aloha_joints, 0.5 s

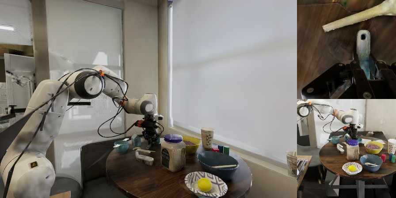R joints 25 19 0 -102 -1 123 -3, 591 273 20, 3 2 -100, -49 87 0, 22. Camera 154 -576 390, 44 90 -6, 90 -44 0
[0.432, 0.339, 0.002, -1.777, -0.009, 2.145, -0.046, 0.24]

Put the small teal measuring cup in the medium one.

[0.437, 0.285, 0.003, -1.714, -0.004, 2.022, -0.027, 0.00]
